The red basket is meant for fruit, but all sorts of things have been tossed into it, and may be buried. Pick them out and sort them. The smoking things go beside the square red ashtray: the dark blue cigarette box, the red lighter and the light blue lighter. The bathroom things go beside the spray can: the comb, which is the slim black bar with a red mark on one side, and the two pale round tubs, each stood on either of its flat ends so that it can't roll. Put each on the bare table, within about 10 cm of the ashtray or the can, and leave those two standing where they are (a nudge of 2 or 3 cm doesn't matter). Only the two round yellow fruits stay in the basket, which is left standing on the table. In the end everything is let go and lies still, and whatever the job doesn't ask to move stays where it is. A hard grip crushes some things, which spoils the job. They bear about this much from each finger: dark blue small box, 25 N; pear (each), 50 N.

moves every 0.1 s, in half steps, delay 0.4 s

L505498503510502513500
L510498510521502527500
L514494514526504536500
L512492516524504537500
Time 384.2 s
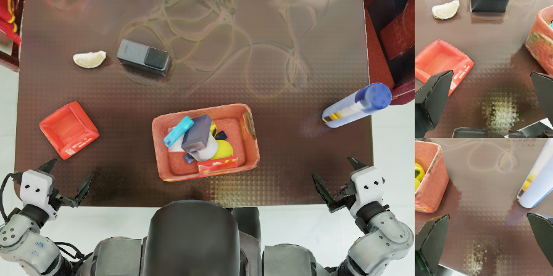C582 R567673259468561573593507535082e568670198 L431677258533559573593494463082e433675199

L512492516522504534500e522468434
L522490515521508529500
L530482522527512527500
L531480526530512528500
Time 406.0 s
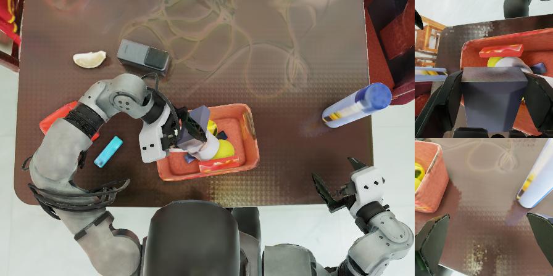C582 R567673259468561573593507535082e568670198 L495670273561567458422560482056e439636260

hold
R471500502508486504500 L477504516505492506500
R444502504515470509500 L451506531510486513500
R399498498529448508500 L405506560524472527500
R369494492539434505500 L374502580533460535500
R359490487546424497500e448522470 L355520587530450545500
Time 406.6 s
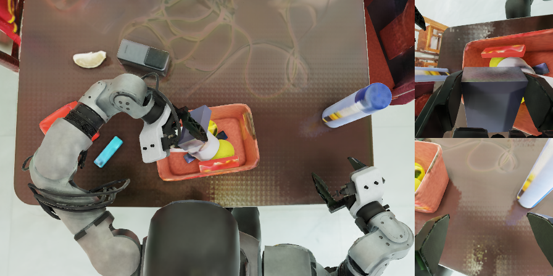C582 R566674259468561573593507535082e567670197 L495670273562567458422560482056e439636259

R367488483548422490500e466506473 L351540583524444550500
R377488483547416485500 L354574573513442558500
R385488487548414483500 L359598564504442563500
R399498488541412478500 L374624547494446566500
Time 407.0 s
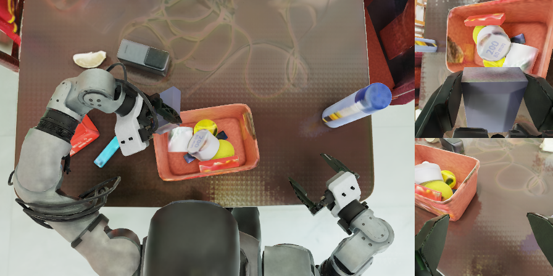C582 R554674259449548571583506556082e560676197 L482669281558578476419554477056e434634255

R410504490538412477500e547494565 L383638536489448567500
R423508493533412477500e556484583 L409628524493456559500
R429510495531412478500 L427614517497462551500
R436510500528412480500 L453588509499476534500e510544513
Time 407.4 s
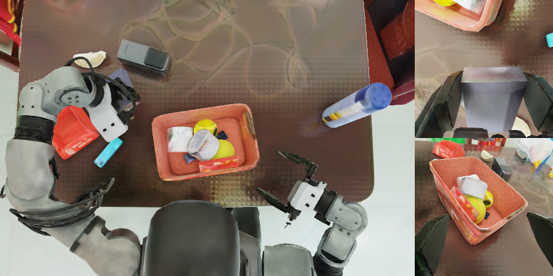C582 R531672256419535547540476588082e558678198 L455681295530596502417527451056e431635252

R446516502525412477500e536448625 L471572505499486521500e509544508
R456518502523418477500e525436621 L481546508503492510500
R460516501519424479500 L486532508505496506500
R466514502516430482500 L487518503504498505500
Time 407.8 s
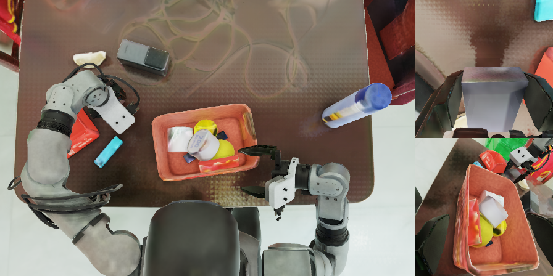C582 R519673257410543509486452587082e566676215 L442703298498600500427498432056e434641256

R473514504517434479500 L487508500
R479516506517438479500 L488504497
R481516508518440481500 L488504497
R483516511519440479500 L488504497
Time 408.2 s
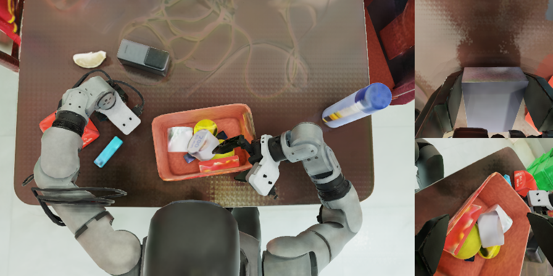C582 R511675260422558475440445559082e570666237 L441712299494600500430495429056e436647258

R483514514523436477500 L488504497
R482514519527434476500 L491504495
R485516522530434474500 L491504495
R486516527536432469500 L492504496
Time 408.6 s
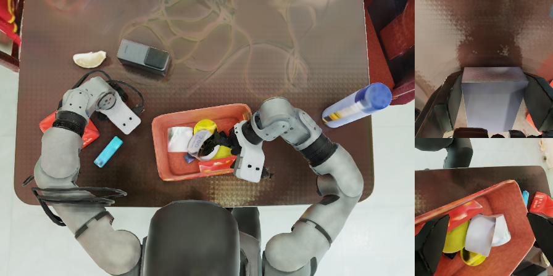C582 R508676263442571460419449528082e565655252 L441712299493600501430496429056e436647258

R486512534542432466500 L492504496
R487510536548434464500 L492504496
R490506539553440463500 L495504497
R493502533547454465500 L495504497
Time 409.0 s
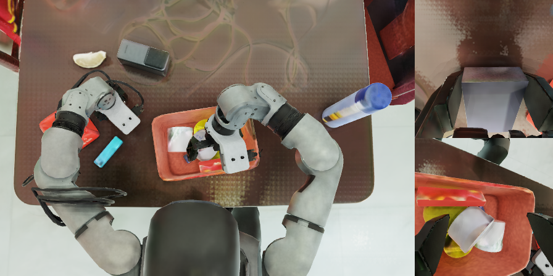C582 R503679266472585455410461482082e549641264 L440712300493600502430496429056e436647258

R493496526540466470500 L495504497
R497494518525484483500 L495504497
R497492512513494494500 L495504497
R496492508507500499500 L495504497
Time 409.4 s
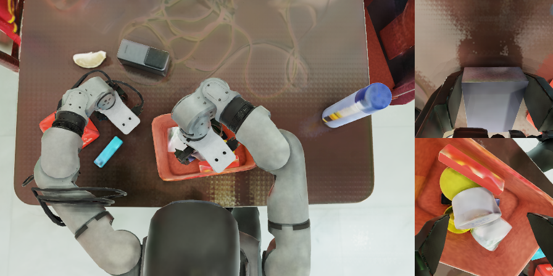C582 R500681271512597480425495435082e527632265 L440712300493600502430496429056e436647258

R495490507 L495504497
R494490505 L495504497
R494490505 L495504497
R495492504 L495504497
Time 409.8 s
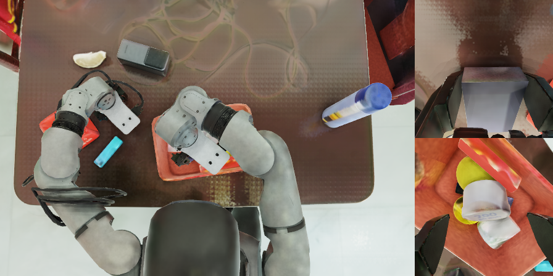C582 R499682273523597493433511427082e522630263 L440712300493600502430496429056e436647258

R497496502 L495504497
R497498502 L495504497
L495504497
L495504497
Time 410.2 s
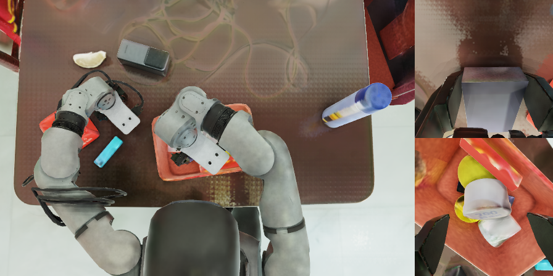C582 R499681273523597495433512427082e522630263 L440712300493600502430496429056e436647258

L495504497
L495504497
R500508500499502498500 L495504497497498502518
R500516503500506497500 L495504497497498502518
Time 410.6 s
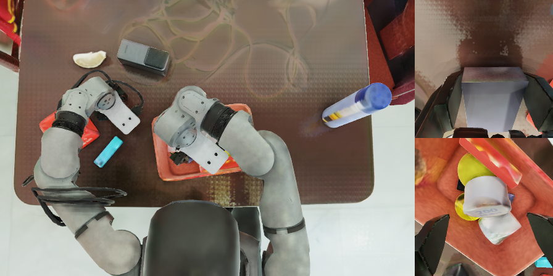C582 R498680274523597495432512427082e522629263 L440712300493600502430496429056e436647258

R499538506501512489500 L498504497498498501512
R500556510505516481500 L503504495
R504554512507512479500 L505486496
R512540511506510482500 L504466499
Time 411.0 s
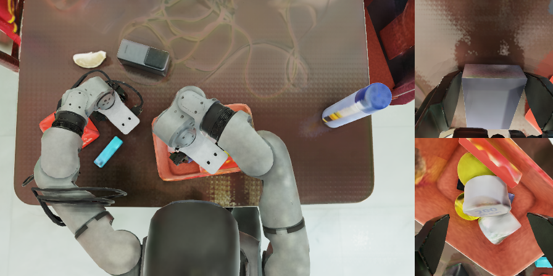C582 R498681274523597495432512428082e521630263 L439712300492600501430495428067e436647258

R516534508503506490500 L506428501500504500500
R520538502501504494500 L509400505500504500500
R521536504e504506502 L512406503500504497500
R515532503e500500500 L513426500499500493500
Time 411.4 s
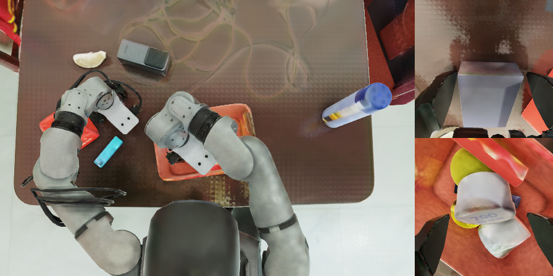C582 R497689274532595496430521432082e515636262 L439711299490600500431494428073e435646257

R518528503 L510456500499500493500
R517528502 L512476503502502493500
R511518501 L511488504
R506510501 L511488504
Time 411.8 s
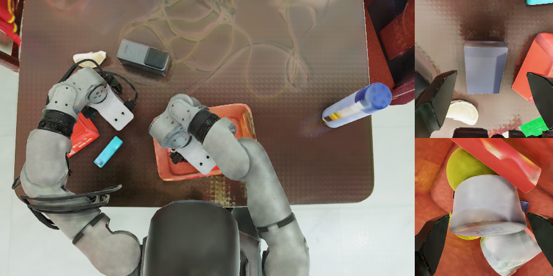C582 R499695275534594495429522433082e515639262 L438697300489599500431492428074e434640256

R503504500 L509488505
R502504499 L509488508
R504504499 L507492505
R504504499 L505496503
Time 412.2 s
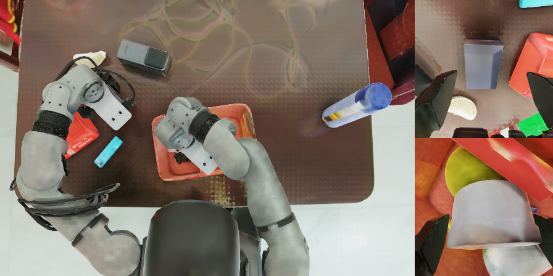C582 R501698275535594496429523433082e515640262 L438694299490599499431492428074e433638255

R504502499 L504498502
hold
hold
hold
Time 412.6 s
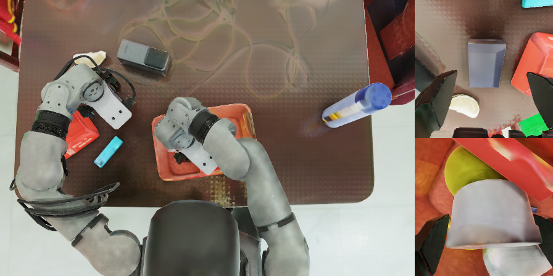C582 R501698275535594496429523433082e515640262 L439693300491600501430495428074e433638255

hold
R500500500500500500460
R502498499500500500460
R503498500500500500460
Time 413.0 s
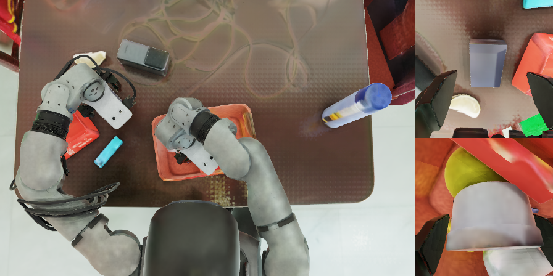C582 R501699275535594496429524433082e515640262 L439693300492600501430495428074e433638255

R502500499500500500460
R500486500500498500460
R500472500
R499454498
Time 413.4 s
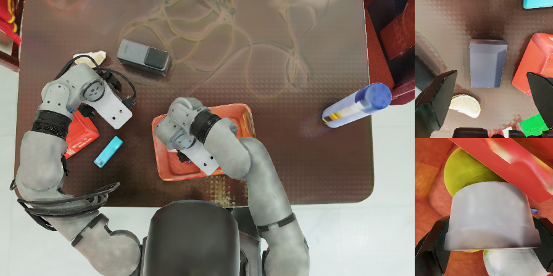C582 R502699275535594496429523434068e516639262 L440693300492600501430495429074e433638255

R500444497
R501432494498502501490
R501422494498506501490
R499438493497502500490e489450483
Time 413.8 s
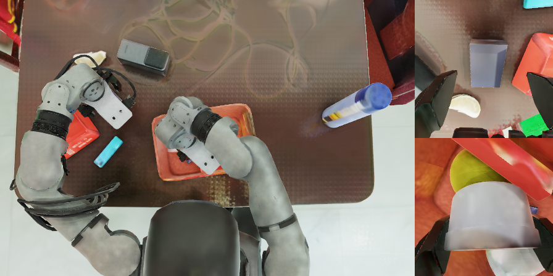C582 R502695275535594497429524434068e516636262 L440693300492600501430495428074e433638255

R499458493494498499490e485470484
R503480498
R503490500
R501496502
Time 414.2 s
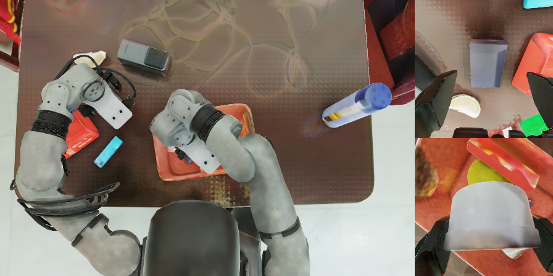C582 R502683275535594498429525434068e516628261 L440693300492600501430495428074e433638255

R500496503
R500496503
R501496504
hold
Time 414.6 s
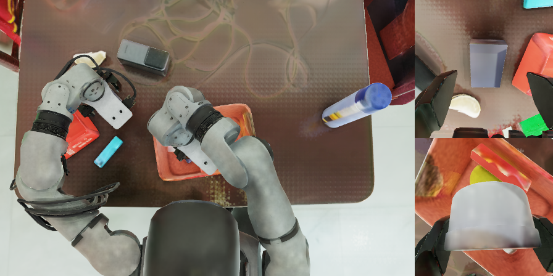C582 R502679274536593496430524433068e514625259 L440693300492600501430495428074e433638255

hold
hold
R513498507502508503490
R528496513505516503490
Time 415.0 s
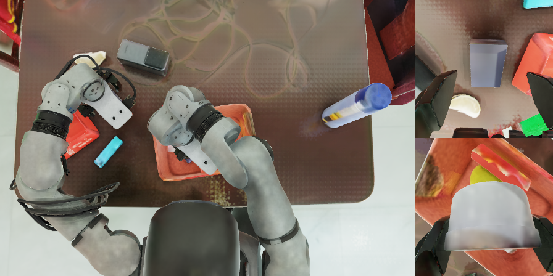C582 R502679275536593496430524433068e515624259 L440693300492600501430495428074e433638255

R569486532516538508490
R596478541523554513490
R630488545530570512490 L515496493499496498500
R637506534530574509490 L530492486498494497500
R648532523534568504490 L569480471489482486500
R648548513537560501490e635518451 L599470460481470477500
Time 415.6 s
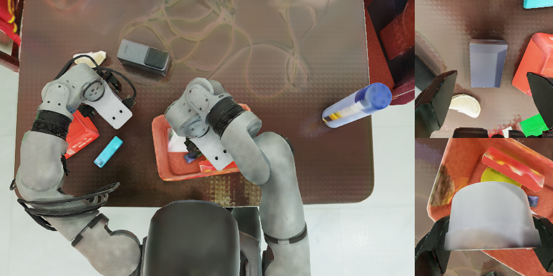C582 R511676279530595496418524449068e524620260 L440693300492600501430495428074e433638255

R634564501542540502490e630536438 L622458454468456466500
R614568499548524503490 L631454450459448461500
R582562501552504505490 L631454450449440461494
R567562503551494506490 L624454450441436465494
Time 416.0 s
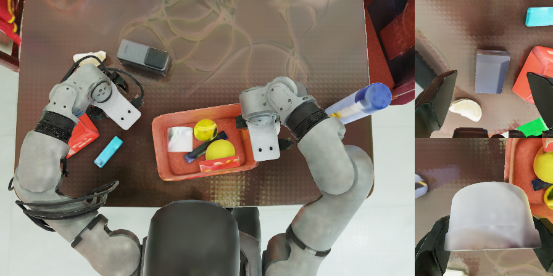C582 R538677284522597502403522498068e550615255 L447691297496600498435496424074e433636255

R549560504550486509490 L611468447436436477487
R538558506550482511490 L599480447432436488487
R519552511548480513490 L582502442432442511487
R507548512546478512490 L571518441434450527492
